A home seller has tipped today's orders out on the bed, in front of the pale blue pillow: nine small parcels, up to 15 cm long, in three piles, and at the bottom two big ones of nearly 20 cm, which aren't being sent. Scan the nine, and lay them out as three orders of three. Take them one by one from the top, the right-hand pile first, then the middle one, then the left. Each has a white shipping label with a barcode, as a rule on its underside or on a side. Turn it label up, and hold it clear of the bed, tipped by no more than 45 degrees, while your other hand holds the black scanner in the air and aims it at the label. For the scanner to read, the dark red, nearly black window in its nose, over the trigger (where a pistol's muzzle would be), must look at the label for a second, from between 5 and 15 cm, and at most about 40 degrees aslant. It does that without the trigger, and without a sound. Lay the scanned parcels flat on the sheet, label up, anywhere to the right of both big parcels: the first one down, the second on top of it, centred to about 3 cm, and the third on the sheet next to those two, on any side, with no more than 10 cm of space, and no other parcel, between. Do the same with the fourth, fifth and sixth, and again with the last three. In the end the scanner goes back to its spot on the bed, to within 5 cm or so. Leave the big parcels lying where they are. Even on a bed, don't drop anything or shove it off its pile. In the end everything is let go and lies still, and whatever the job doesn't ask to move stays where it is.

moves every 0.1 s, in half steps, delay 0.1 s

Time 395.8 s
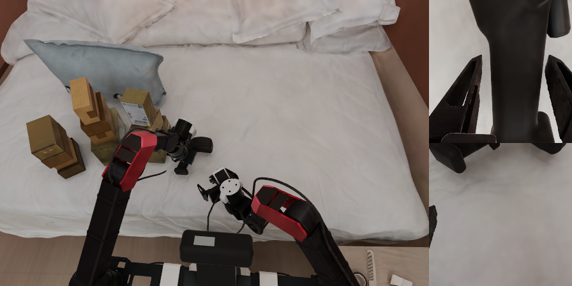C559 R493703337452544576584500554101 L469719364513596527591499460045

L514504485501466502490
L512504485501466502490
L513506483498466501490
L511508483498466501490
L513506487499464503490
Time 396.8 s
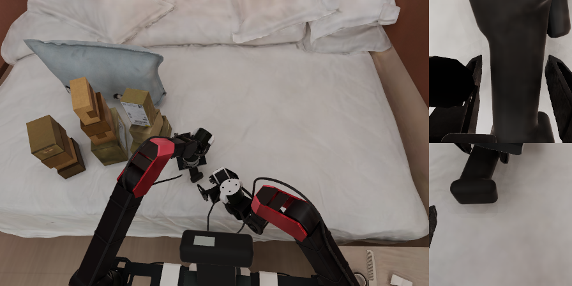C559 R493703337452544576584500554101 L474720357491595528596500528045

L503536497
L499528498500498500529
L497514497500500500529
L497506497501500502525
L496506495499500503506
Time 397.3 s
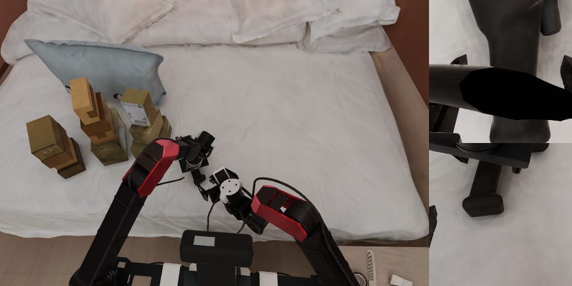C559 R493703337452544576584500554101 L475724357490595529595500532070

L496508495
L497510492
L498508494
L498476494
L501442496
L502420499
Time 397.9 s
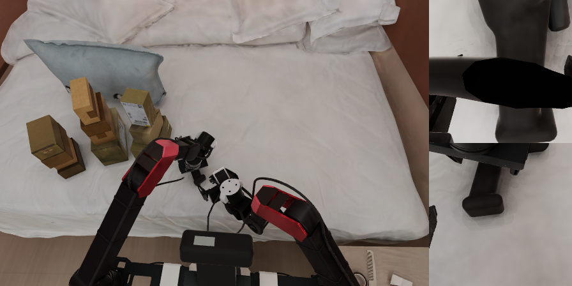C559 R493703337452544576584500554101 L474724356489596527595502532073

L506438506
L492448501506502500500
L478444493508504504500
L471434489508506506500
L463432490514506504527
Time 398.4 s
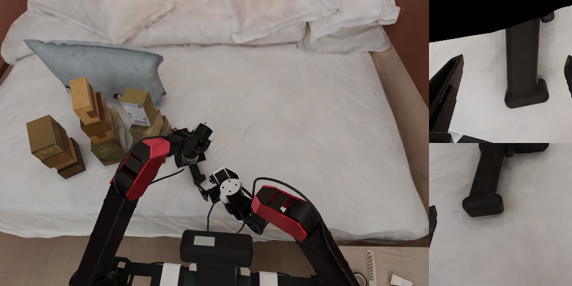C559 R493703337452544576584500554101 L472707356489594532595501530073

L451442487515506506527
L445446483515508507515
L461466492510504505500
R479476526499502498500 L451454487515506506500
R459454552499506498500 L433434485520510510500
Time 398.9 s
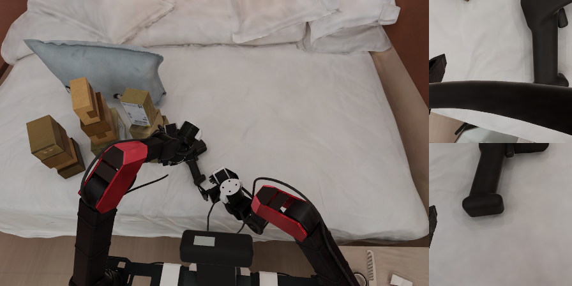C559 R493704337452546575584499554101 L463694353487589544597502524099

R451436561503506503500 L426426481522508507500
R457440553503506503500 L439432487520506504500
R465456546 L444446484517506507500
R478472529 L462468488510504505500
R486492528497506497500 L462464494511504502500
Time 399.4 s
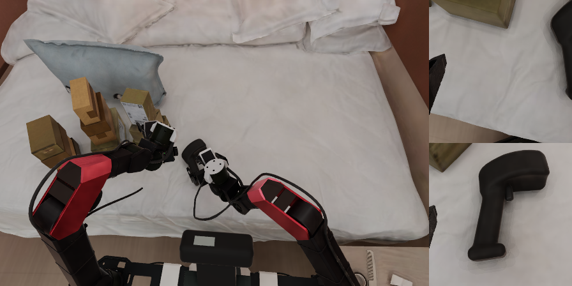C559 R484692349456545577587499550101 L449679349486580558598505517099

R490512531489508493500 L456452501517508505500
R485510537489508493500 L449446499517506505500
R495524540486510490500 L455440509520510502500
R504542541481512488500 L457442521522512501500
R506546536483510489500 L461452522519508500500
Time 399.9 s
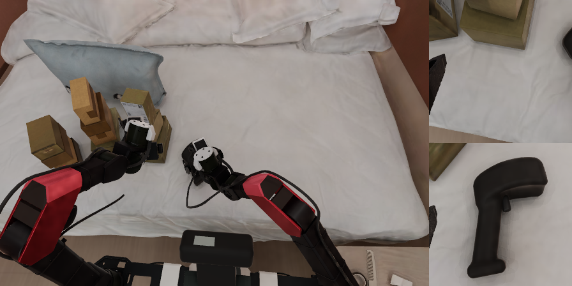C559 R482694355464555575589498545101 L439668351489571569599507508099

R503532522491504493500 L469456532518510498500
R503520508 L475454545520514497500
R501508502 L474454547520510495500
R501504502 L478458554518512496500
L484454563520514495500
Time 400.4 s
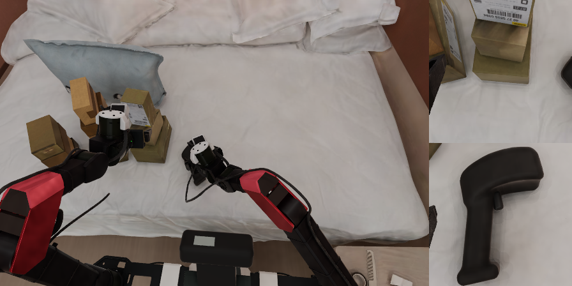C559 R482698359468560573591497542101 L434657359500560580600504497099

L484458563520512495500
L488472544514508497500
L490476537510506499500
L491476535509508497500
L489476536509506497500
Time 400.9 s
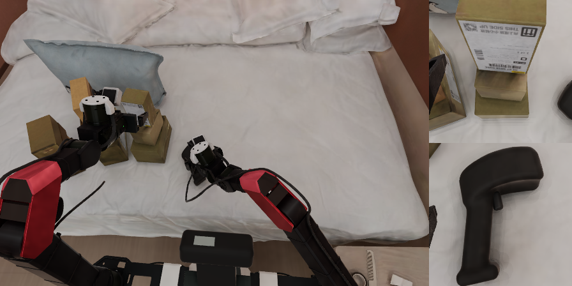C559 R482699359468561573591497542101 L432649371511550586599501487099

L489480529508504499500
L493484523508504499500
L494486519506504500500
L495488517506504500500
L495490517506504498500
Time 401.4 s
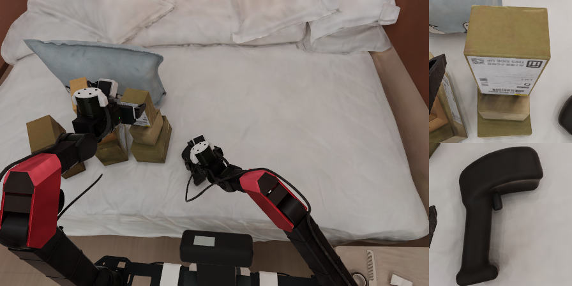C559 R482699359468561573591497542101 L431646376515544588598500483099

L495490517
L493490517504502501500
L495492510
L496496506
L497496503
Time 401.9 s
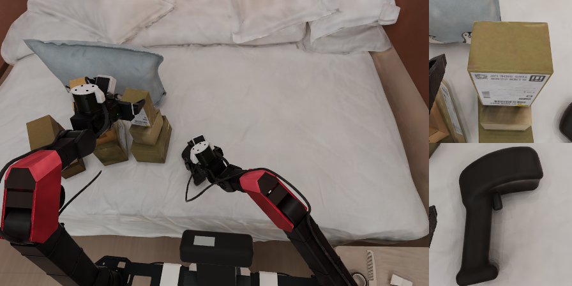C559 R482699359468561573591497542101 L430644379518542589598500481099

L499496503
hold
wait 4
R490524484494504496461
R481548469486506490461
R474564460483506487475
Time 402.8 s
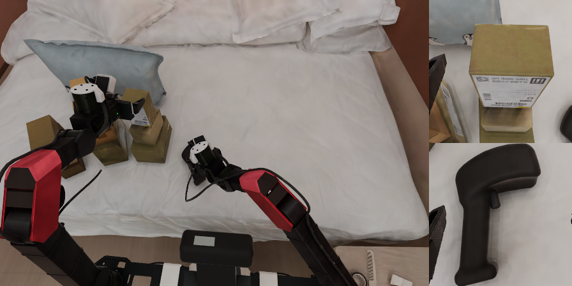C559 R483699359470561573592497540088 L430644379518541589598500481099

R464576462485502488493
R467582473486502490500
R481564483491502493500
R488562502496500495500
R486566515
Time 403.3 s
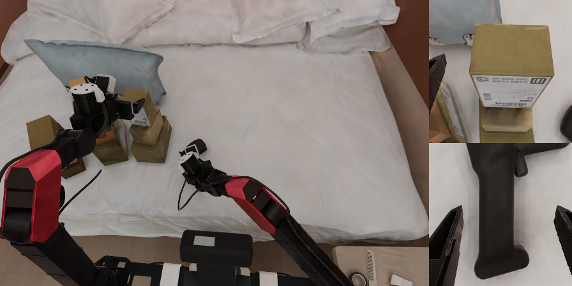C559 R478715354479572567593494536062 L430644379518541589598500481099

R486558522
R491558518
R498542513497500497493
R499528511497500499493
R499516504497498499460
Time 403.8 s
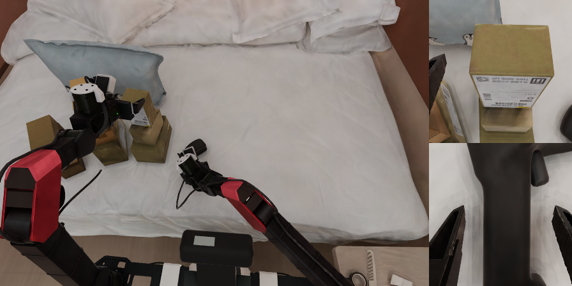C559 R475724357479572567593493536059 L430644379518541589598500481099

R498508501500498500460
R500502500500500500460
R500502500500500500460
R500502500500500500460
R502474495
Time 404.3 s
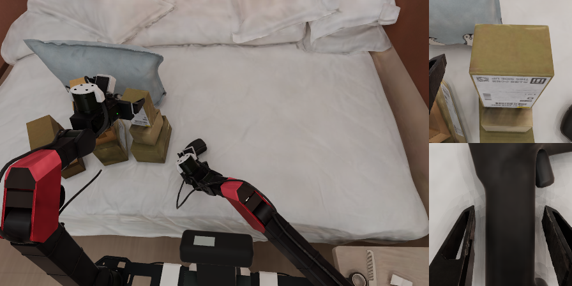C559 R475725358479572566593494537044 L430644379518541589598500481099

R504446492
R513414483
R516386478
R522360471506500506490
R525350468509500507490
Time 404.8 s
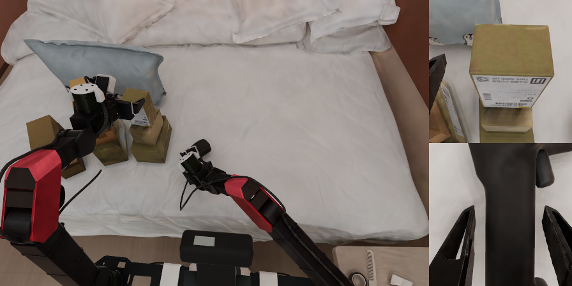C559 R480717353482576563592491537044 L430644379518541589598500481099

R510384480509500507490
R495426493507500508490
R492464501505500507490
R496484499
R496490499
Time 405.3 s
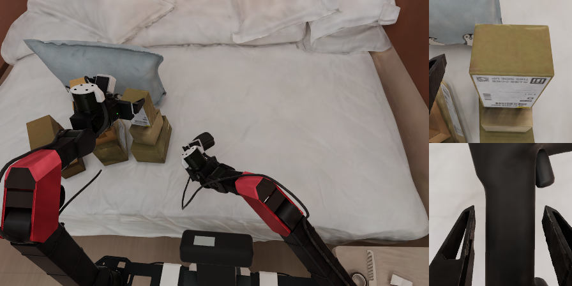C559 R483702350480574565593492537044 L430644379518541589598500481099

R494486500
R494486502
R494488500
R496494499
hold
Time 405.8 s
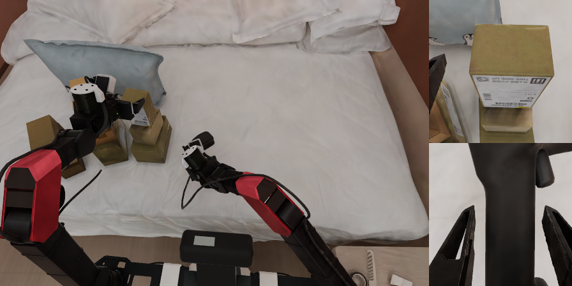C559 R483700350480573565593493537044 L430644379518541589598500481099

hold
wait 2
R510482505496508512490 L499508503484500503500
R519462512492516526490 L498514505468500505500
R527446518494518532490 L499512509464500506500
R534440526495520534490 L499508509465500508500
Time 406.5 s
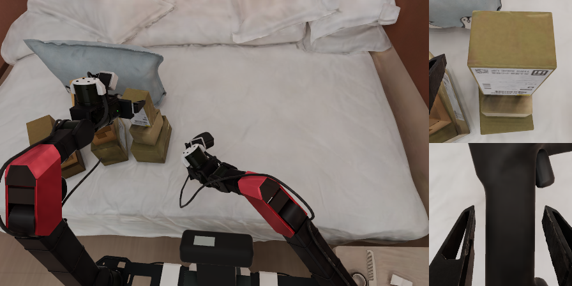C559 R482697350474573563595506532044 L430646379517554582598499480099

R536438526495520534490 L499512511467500507500
R534440524495520534490 L503514514470500506500
R533440522494520532490 L505528521480500503500
R533440522494520532490 L507540527488500502500
R532442520493520534490 L506554530494500502500
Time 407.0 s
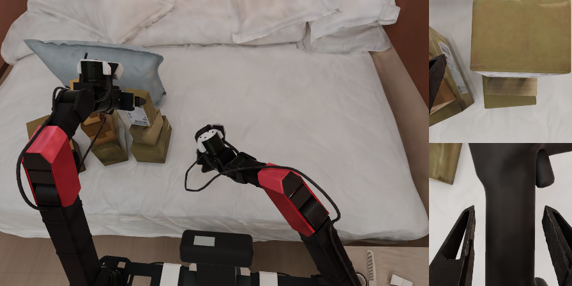C559 R489685354465569564593535514044 L429651383513573567598499481099

R533442522493520534490 L509562531
R533442522494520532490 L510554524
R533442522494520532490 L510550516
R531444521495520534490 L507528508497500499460
R533444522495520534490 L504510501497500499460
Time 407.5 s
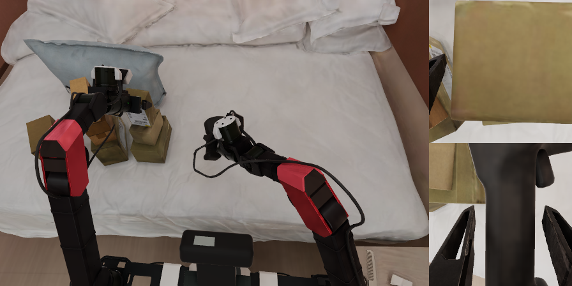C559 R494672358457562565579561494044 L430662389513574566598500481093

R532444520494520532490 L503482497500498500460
R532444520494520532490 L502460493500496500460
R531442521495518534490 L498452482500482500460
R531440523495518534490 L495450468504468499460
R533440522495520534490 L499456454502464499490
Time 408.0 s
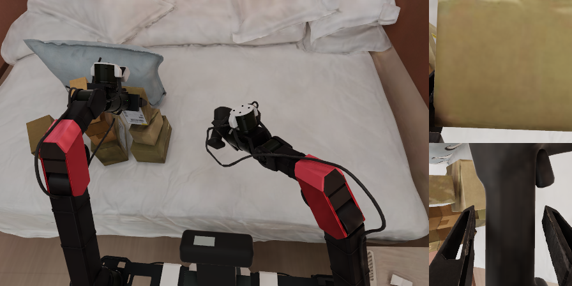C559 R500661362451554568556580477044 L428658387506576565600500491079

R533440522497520533490 L499460449502464499490
R532442520496520531490 L498464450500464500490
R531442521494520532490 L496466451498464501490
R531442521495518534490 L496466451500464500490
R531444521495518534490 L499460454502464499490
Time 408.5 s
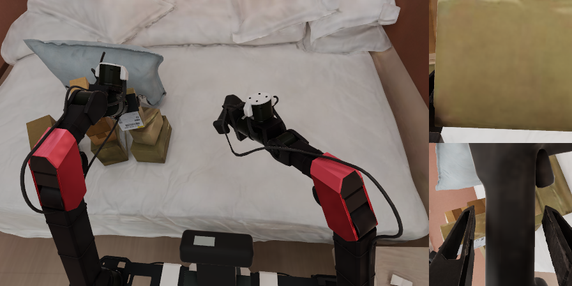C559 R506648366449545573526589463044 L426650375483576563597501525079

R533444522494520532490 L502472470502480499490
R532442520496520531490 L506484492
R532444519496520531490 L502496499
R532444520495520534490
R530448519495518529490
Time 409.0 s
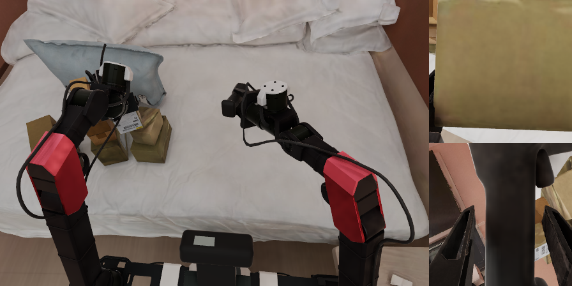C559 R512637370450537578496589455044 L426646370476575561593500537079

R527456518496514525490
R522466514496512520490
R516480509499508509490
R513486508498506507490
R513486508497508510490
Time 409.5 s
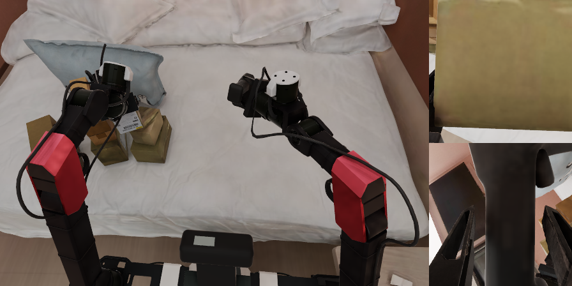C559 R516628373452530582472584453044 L426646370475575561593500537079

R514484510499508511490
R512488511499506509490
R512486511499506509490
R514486510499506509490
R512492511498506507490
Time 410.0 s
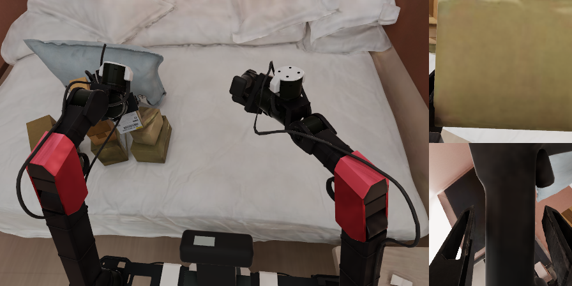C559 R518623374454528584463580453044 L426646370475575561593500537079

R511498509
R506502506
R506504504
R506504504
R504504505
R504504505
R504504505
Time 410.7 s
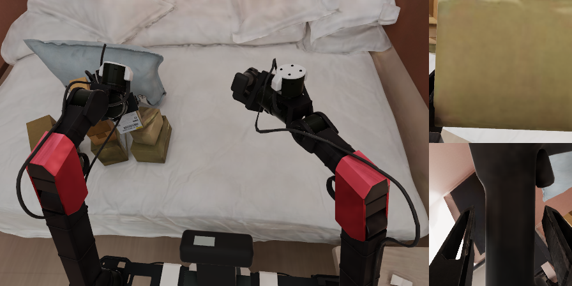C559 R519622375455527585460579453044 L426646370475575561593500537079

R503502503
hold
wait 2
L514518480500488500490
L527538463500478500490
L541550452496480501490
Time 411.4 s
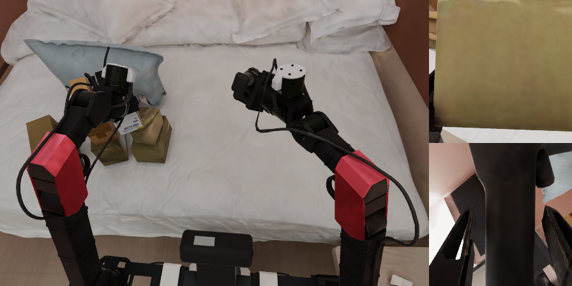C559 R519623375455527585460579453044 L426647369471574560590499544080

L537552453496480501490
L535552454498480501490
L533552455498480501490
L532556457498482501490
L529562460497482503490
